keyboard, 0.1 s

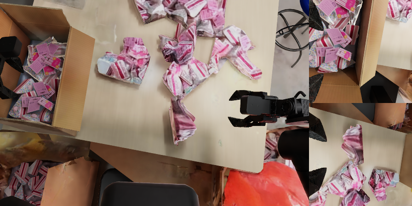R 250 930 192, -45 87 18, 8 -16 98, 54. L -434 905 265, 23 95 -21, 0 -21 -98, 82. Camera 1273, 0 98 22, 100 0 0

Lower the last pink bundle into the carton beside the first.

L> d1 r1 w1 z3
